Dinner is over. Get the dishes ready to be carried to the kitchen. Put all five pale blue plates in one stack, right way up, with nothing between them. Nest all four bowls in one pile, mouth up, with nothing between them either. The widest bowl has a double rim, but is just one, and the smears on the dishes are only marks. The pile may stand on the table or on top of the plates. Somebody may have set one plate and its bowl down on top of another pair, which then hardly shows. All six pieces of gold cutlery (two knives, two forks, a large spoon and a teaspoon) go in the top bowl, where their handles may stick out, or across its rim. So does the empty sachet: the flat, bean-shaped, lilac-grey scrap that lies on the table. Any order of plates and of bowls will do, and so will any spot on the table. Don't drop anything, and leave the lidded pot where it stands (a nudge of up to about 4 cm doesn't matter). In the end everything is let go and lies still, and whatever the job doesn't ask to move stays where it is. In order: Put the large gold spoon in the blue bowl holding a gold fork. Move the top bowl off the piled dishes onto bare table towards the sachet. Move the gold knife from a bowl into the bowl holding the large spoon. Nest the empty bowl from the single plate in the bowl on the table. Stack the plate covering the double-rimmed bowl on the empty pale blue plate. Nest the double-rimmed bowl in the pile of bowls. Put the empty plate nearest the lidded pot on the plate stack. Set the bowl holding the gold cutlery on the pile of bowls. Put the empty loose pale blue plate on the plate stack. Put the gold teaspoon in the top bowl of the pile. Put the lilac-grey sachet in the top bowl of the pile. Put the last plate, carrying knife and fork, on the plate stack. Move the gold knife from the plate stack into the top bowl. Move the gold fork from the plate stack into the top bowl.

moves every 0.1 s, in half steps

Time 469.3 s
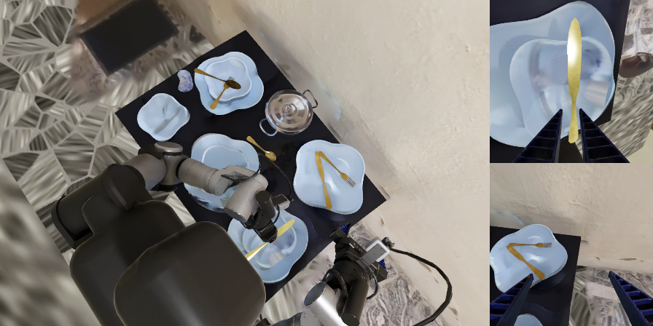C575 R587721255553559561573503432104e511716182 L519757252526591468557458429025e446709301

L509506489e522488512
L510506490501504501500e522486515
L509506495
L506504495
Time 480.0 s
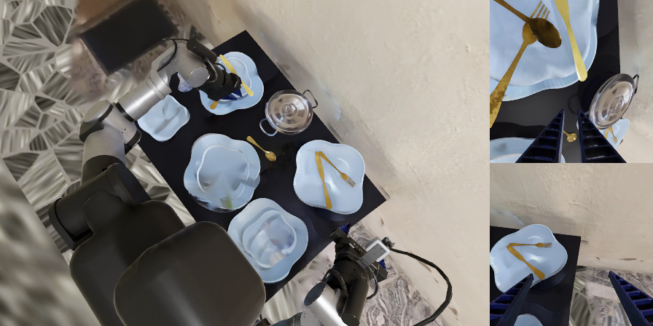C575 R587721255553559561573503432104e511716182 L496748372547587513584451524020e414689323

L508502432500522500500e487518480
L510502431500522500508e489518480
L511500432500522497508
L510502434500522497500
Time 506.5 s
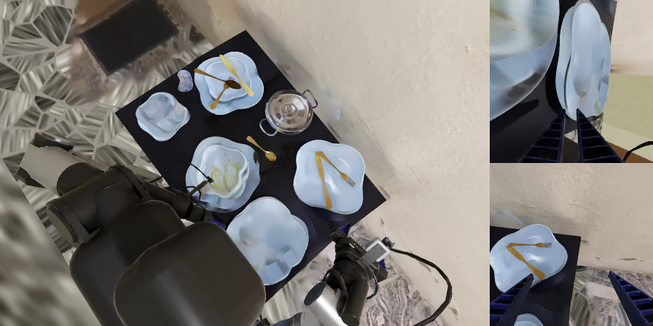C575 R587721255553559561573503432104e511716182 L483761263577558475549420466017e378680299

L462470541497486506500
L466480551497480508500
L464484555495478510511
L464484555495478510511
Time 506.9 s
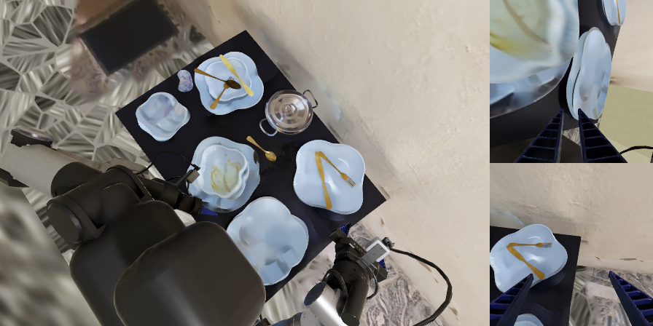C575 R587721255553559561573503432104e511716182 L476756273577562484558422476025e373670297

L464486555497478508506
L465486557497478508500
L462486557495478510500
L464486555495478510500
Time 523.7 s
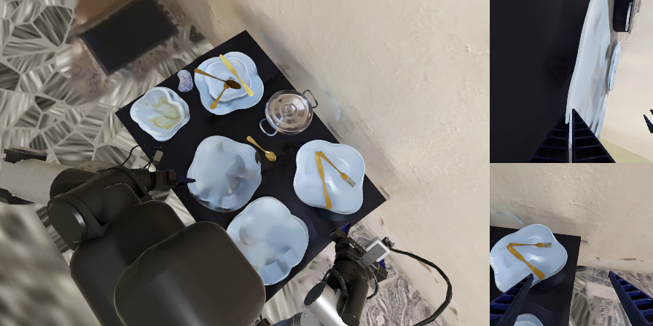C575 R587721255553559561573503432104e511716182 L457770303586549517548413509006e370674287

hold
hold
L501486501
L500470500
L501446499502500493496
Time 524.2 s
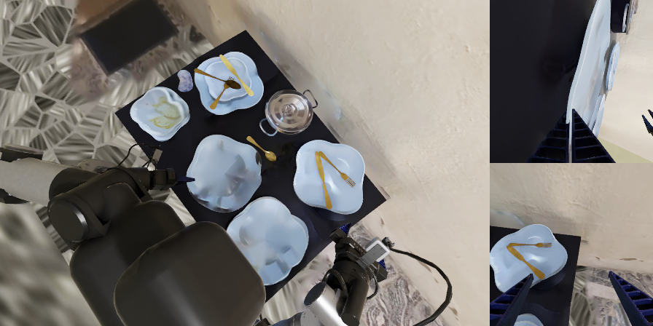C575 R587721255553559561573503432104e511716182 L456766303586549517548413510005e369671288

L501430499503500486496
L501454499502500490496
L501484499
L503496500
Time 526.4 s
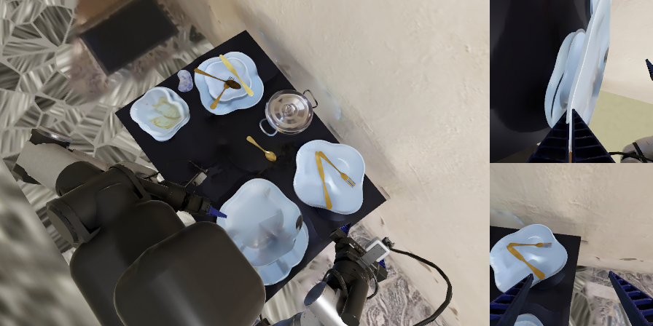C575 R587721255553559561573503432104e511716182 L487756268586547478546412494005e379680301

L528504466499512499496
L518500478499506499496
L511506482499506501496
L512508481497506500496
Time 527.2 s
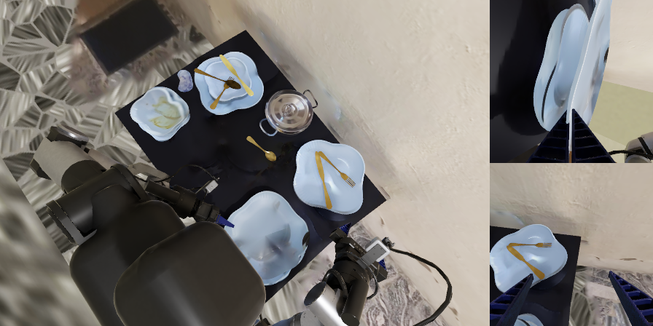C575 R587721255553559561573503432104e511716182 L493758261584546470545411491005e385686304

L509506486
L508506488499504501496
L503504492
hold
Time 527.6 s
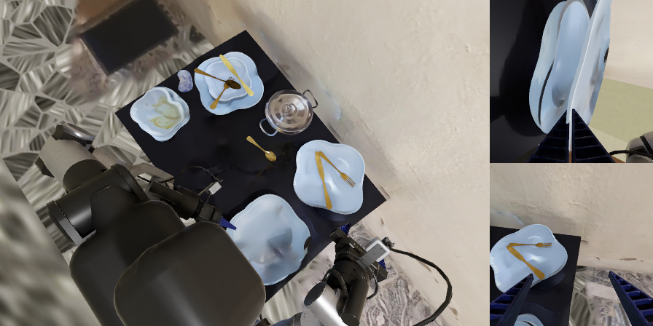C575 R587721255553559561573503432104e511716182 L494759259583546468545411490005e387687306

hold
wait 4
L501512499
L503524500
L504528499
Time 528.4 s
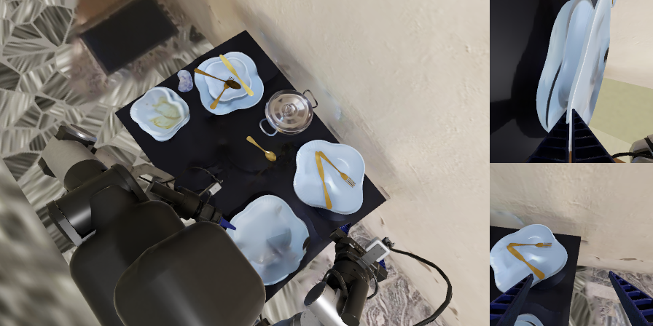C575 R587721255553559561573503432104e511716182 L494763259582547468546412490005e389689305

L504526499500500497496
L506508497500500497514
L509492497500500497514
L506494497504500510510
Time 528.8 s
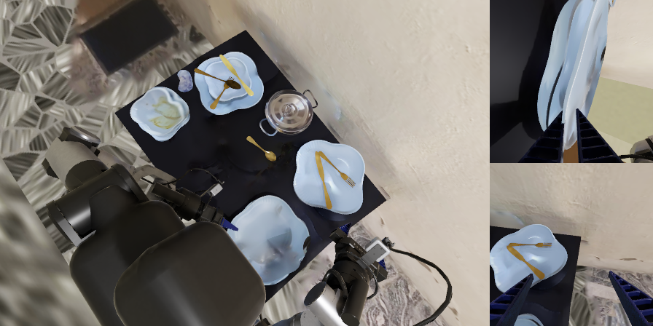C575 R587721255553559561573503432104e511716182 L495764259582546468546412490017e390690305

L503504500509500522500
L503504500510500523500
L503506500510498523500
L483496508505498514500
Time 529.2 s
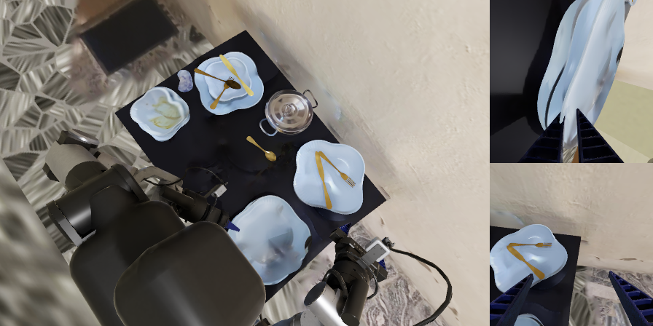C575 R587721255553559561573503432104e511716182 L495764259574561471559421485017e389690304

L464488514
L454482518
L454478518
L459478532503498503500
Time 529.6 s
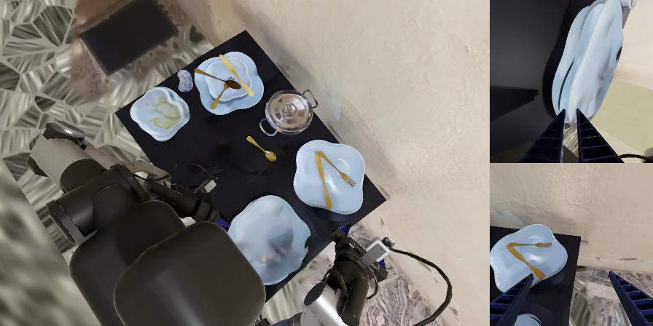C575 R587721255553559561573503432104e511716182 L486761263573562472560422485017e384682306

L466478545505496506500
L478484559511494509500
L485492566511494512500
L488492569511492512500
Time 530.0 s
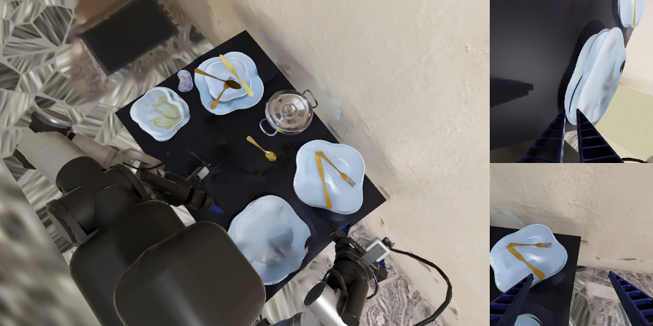C575 R587721255553559561573503432104e511716182 L482758275570569479566427483017e381672310

L486492570512492510500e491468508
L485494569511492512500
L483496570511492512500
L485492569511492512500
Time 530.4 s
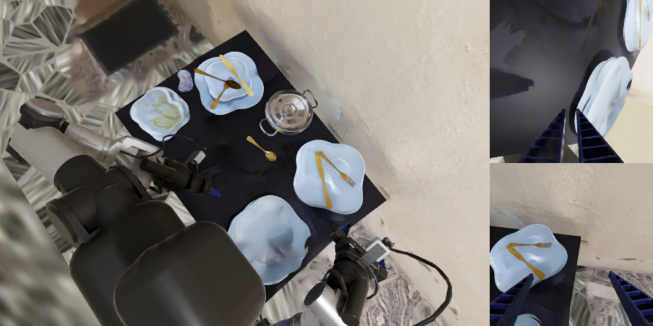C575 R587721255553559561573503432104e511716182 L478757290564576489573435482017e381665313

L483494567511490512500
L485492569510490510500
L483494567510490510500
L483494570510490510500
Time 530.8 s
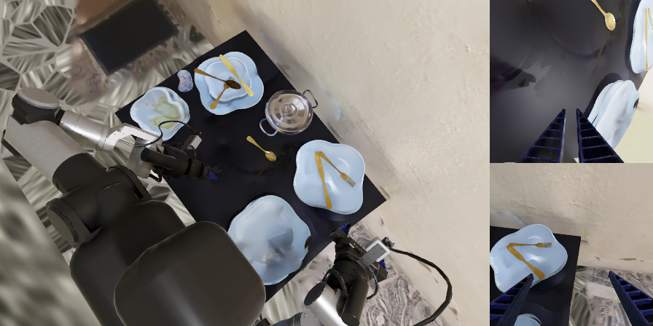C575 R587721255553559561573503432104e511716182 L475755303559581498579442483017e382658316

L482496569507488510500
L480496573508488509511
L480496570508488509511
L480494570507488510506
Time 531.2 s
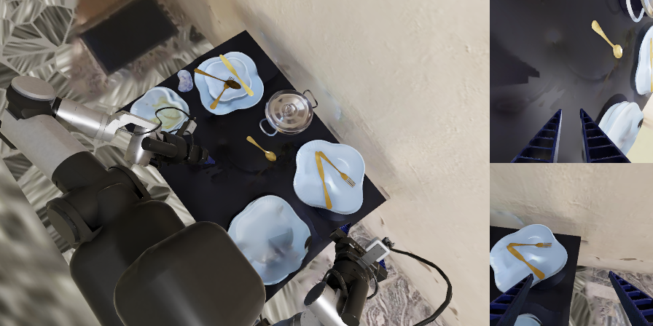C575 R587721255553559561573503432104e511716182 L472754317553584507584447488027e384652319

L482494571507488510500
L482494574505488509500e507476507
L480494573504486507500e508478506
L482494571504486507500
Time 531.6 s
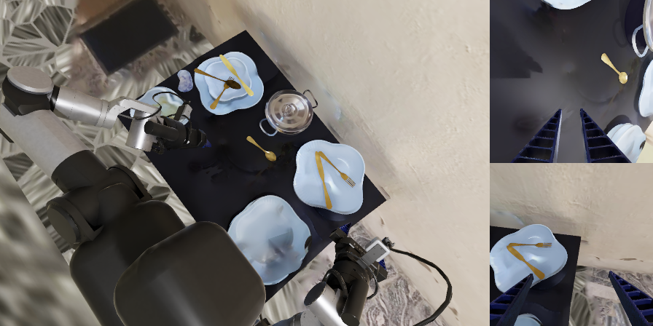C575 R587721255553559561573503432104e511716182 L468753331547587514588453495028e386646322

L483494567503486506500
L486492573504484504500
L483492576503484506500
L490494551501490504500
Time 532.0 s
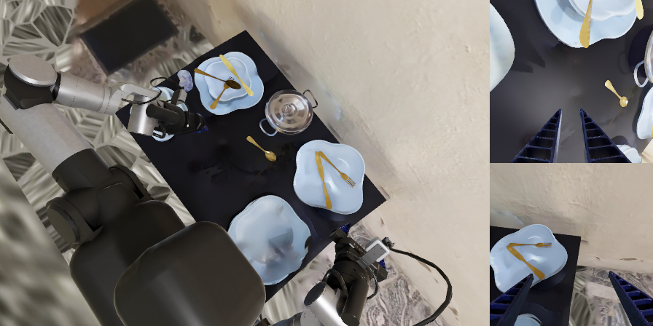C575 R587721255553559561573503432104e511716182 L465751345543588519590456505028e391640325

L490496551503492503500
L486496559500486503500
L486492573500484503500
L489490573500484500500
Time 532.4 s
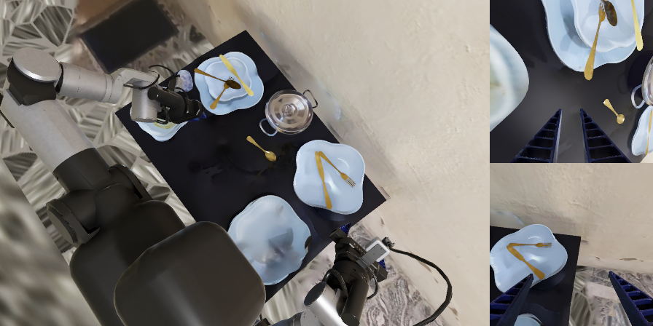C575 R587721255553559561573503432104e511716182 L463750357539589523589457514028e393638327

L491496576499482499500
L493502575497482497500
L496510572495482494500
L497516571495484494500
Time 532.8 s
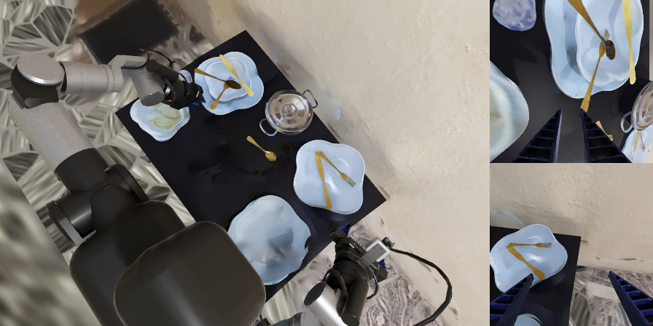C575 R587721255553559561573503432104e511716182 L463751371539589524586455526028e393645327

L497512544497490497500
L503508538497490494500
L504512540496490493500
L503512544496490493500
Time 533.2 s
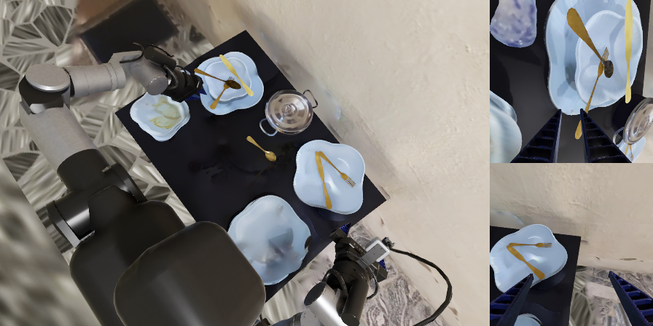C575 R587721255553559561573503432104e511716182 L463754379541588524582453533028e393654327

L502504528497494497500
L502504523497494497500
L505506523499496496500
L503506521499496496500
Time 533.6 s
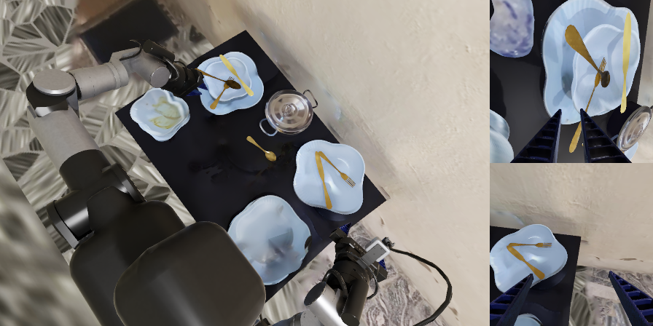C575 R587721255553559561573503432104e511716182 L464755384543587524579451536028e395659327

L504502519499496496500
L502504514497496497500
L502504514497496497500
L504504516
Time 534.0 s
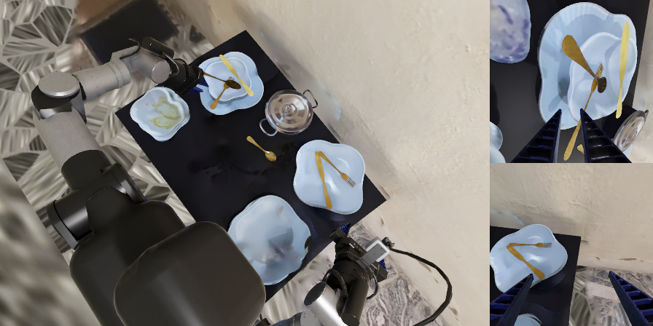C575 R587721255553559561573503432104e511716182 L465755387544587524577450539028e396663327

L502504514499496496500
L501502507
hold
hold
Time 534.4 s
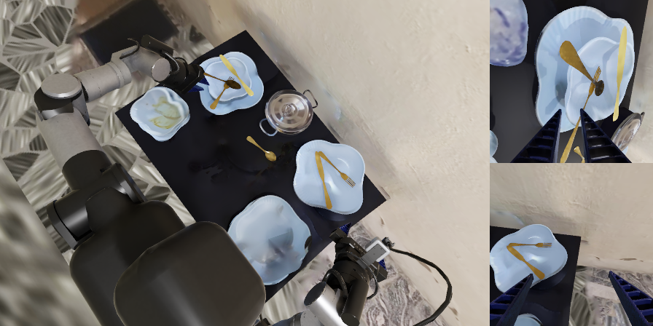C575 R587721255553559561573503432104e511716182 L465755388545586525576449541028e397665327

hold
Le496528490
Le495556477
Le498566472
L498498504e505568470
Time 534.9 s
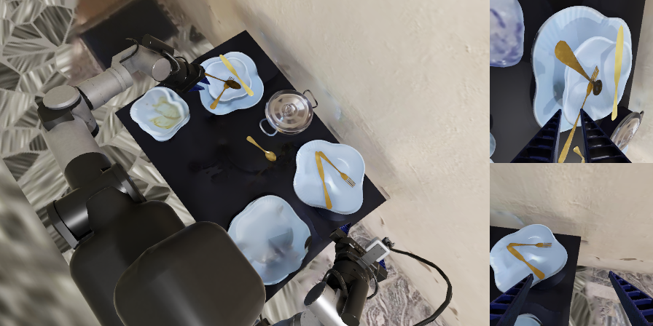C575 R587721255553559561573503432104e511716182 L466755389546585525576448539028e396673324

L492506497e513576467
L486510494e511560474
L484506501
L483508499
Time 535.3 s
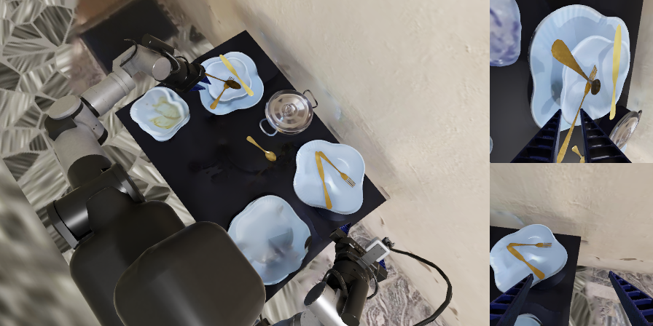C575 R587721255553559561573503432104e511716182 L466755389546585524576448540028e397679321

L486510497
L492504500
L494500500
L497500500
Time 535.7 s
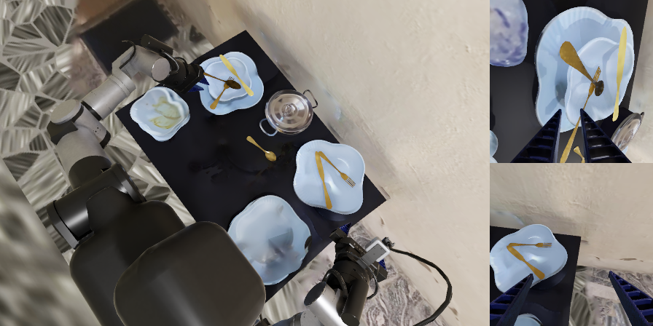C575 R587721255553559561573503432104e511716182 L465756388545586524576449541028e397681320

hold
hold
hold
hold
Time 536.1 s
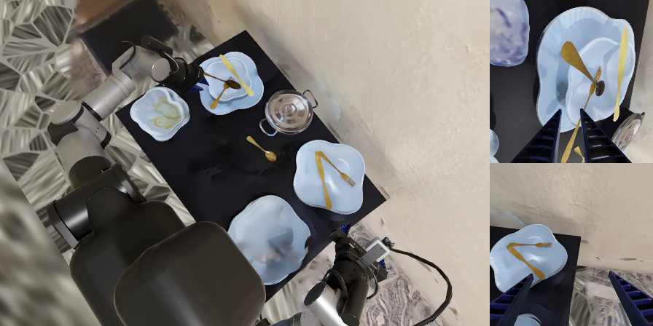C575 R587721255553559561573503432104e511716182 L465756388545586524576449541028e398682320

L507516507499506501500
L514534515499512501500
L515540516499508501500
L514536515499504501500
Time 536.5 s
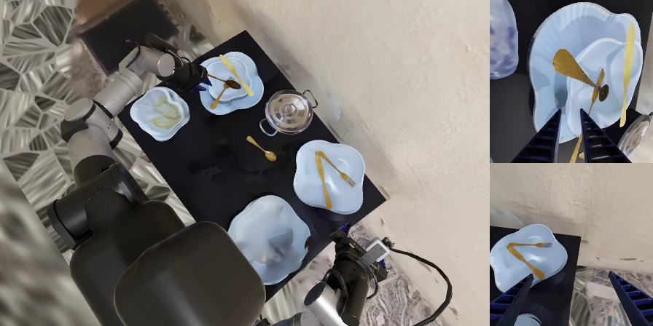C575 R587721255553559561573503432104e511716182 L467762391546586521579449535028e405684322

L508522509
L508518506
L508520506500502500500
L508518503
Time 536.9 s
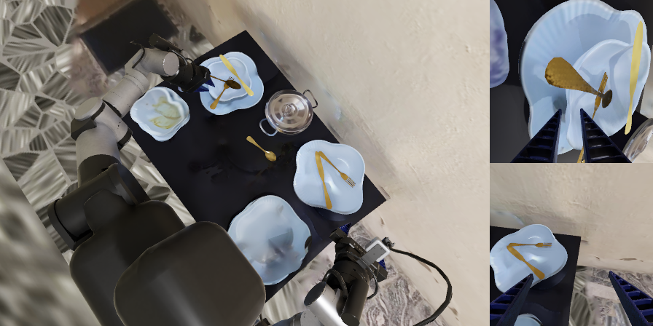C575 R587721255553559561573503432104e511716182 L469765392546586520579450534028e409686324

L503508503499498499473
L501504501500500500473
L500502500500500500486
L500500500500500500495
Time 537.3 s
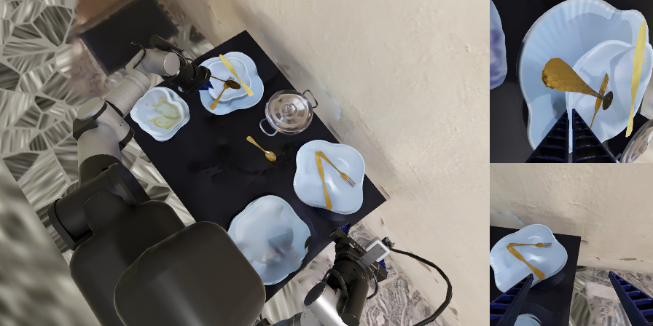C575 R587721255553559561573503432104e511716182 L469766393546586520579450534006e410686324

L500502500500500500495
L500502500500500500495
L500484500
L500468500
L500474503
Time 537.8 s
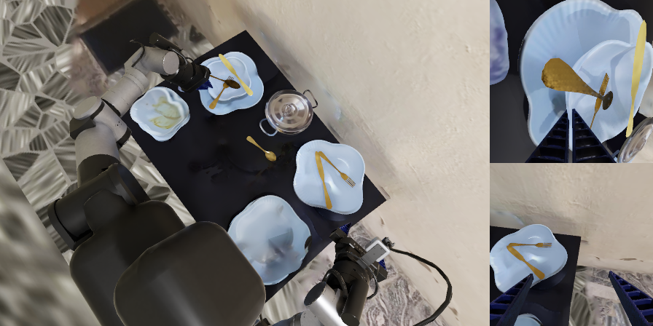C575 R587721255553559561573503432104e511716182 L469763392546587520579450534006e409685324

L501488504
L500496503
L503494503
L503494503
L503494503
L501496501
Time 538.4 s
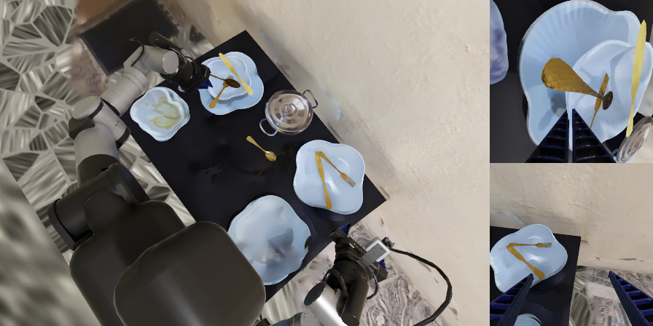C575 R587721255553559561573503432104e511716182 L469763392546586520579450534006e408685324

L501496501
hold
hold
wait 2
L483482488500494500495
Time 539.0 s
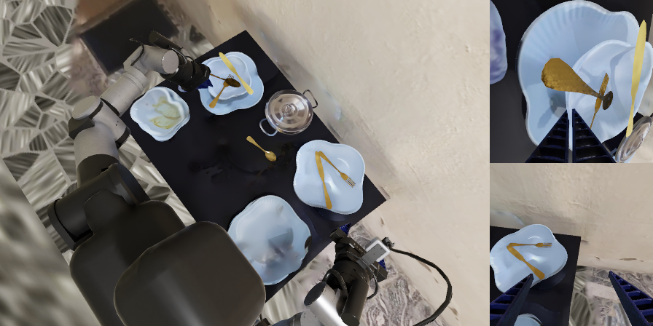C575 R587721255553559561573503432104e511716182 L469762392546586520579450536006e407684323

L467464476500490500495
L457464472501492501495
L457468469501492501495
L457472469501490501495
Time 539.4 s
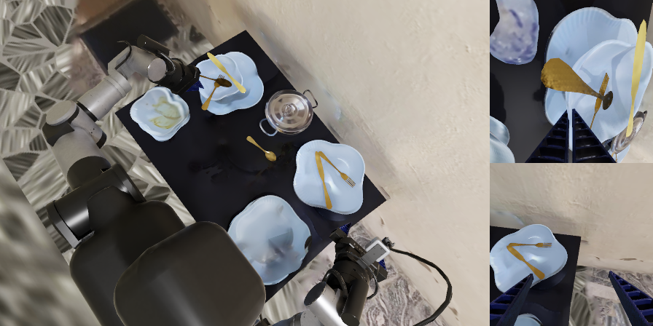C575 R587721255553559561573503432104e511716182 L461754386544587524576450542006e394680318

L459472470501490501495
L459472470501492501495
L459470470501490501495
L459470470501490501495
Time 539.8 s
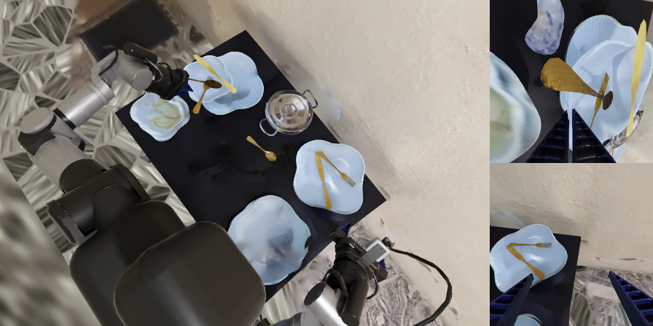C575 R587721255553559561573503432104e511716182 L452748380541587527572450548006e384675311

L459470470501492501495
L457472472500490500495
L457474469499490501495
L456482467500490503495
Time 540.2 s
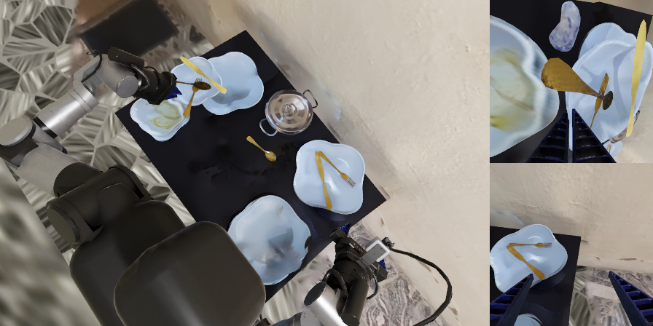C575 R587721255553559561573503432104e511716182 L444742373539587530569451553006e376671303

L454486469501488501495
L452494466500488500495
L452498466500488500495
L450502464500488503495
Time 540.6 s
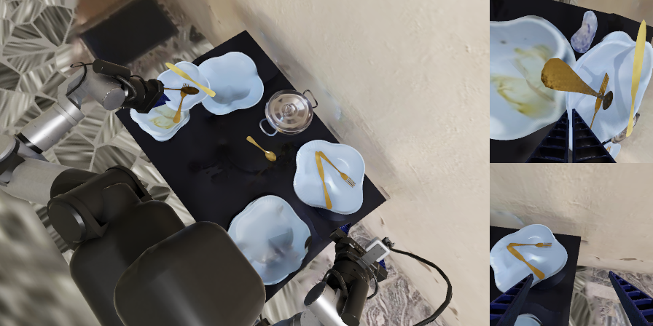C575 R587721255553559561573503432104e511716182 L434741366536587533564451559006e370669292

L452500466500488503495
L452498466500488500495
L450498467500488500495
L452502466501488501495
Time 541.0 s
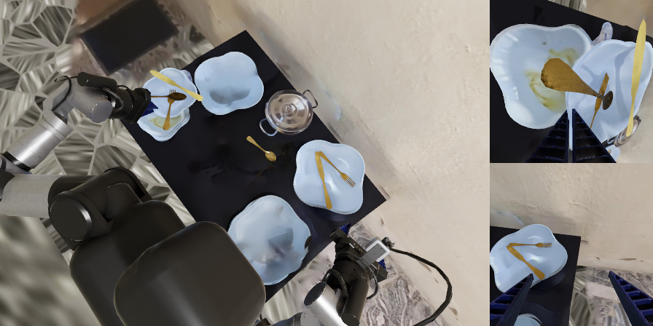C575 R587721255553559561573503432104e511716182 L424741359532588536559452565006e367668281

L453504467501488501495
L471504481500492500495
L479514486500496500495
L479522486501496501495
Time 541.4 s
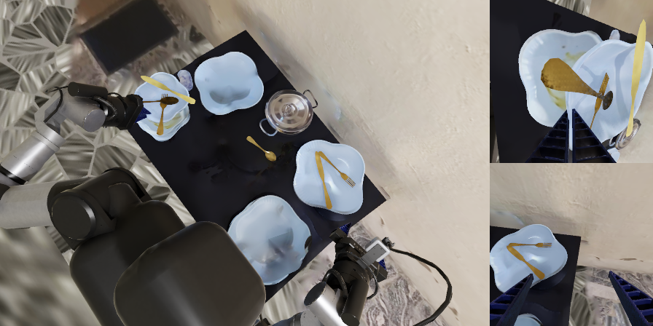C575 R587721255553559561573503432104e511716182 L419743355530588538556452567006e366668273

L475530482499494501495
L488518490
L490516493
L490518495
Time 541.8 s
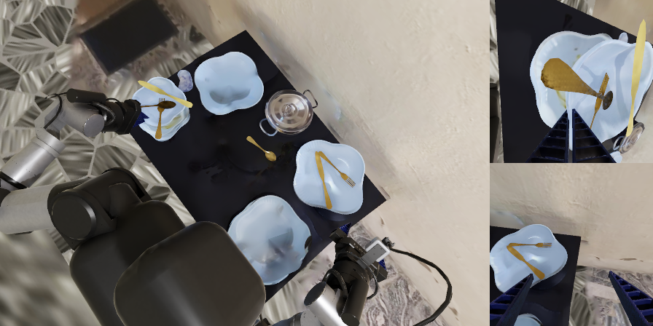C575 R587721255553559561573503432104e511716182 L416746353529588538555452568006e366669270

L489520494500498500495
L493518495
L494516497500498500495
L494516497
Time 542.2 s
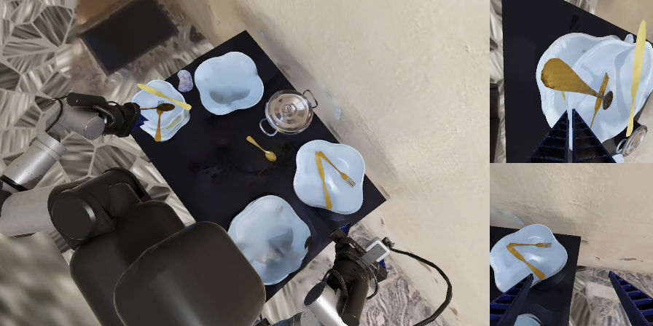C575 R587721255553559561573503432104e511716182 L415749352529588538554452569006e367670269

L493516495501498501495
L496512496
L500506497
hold
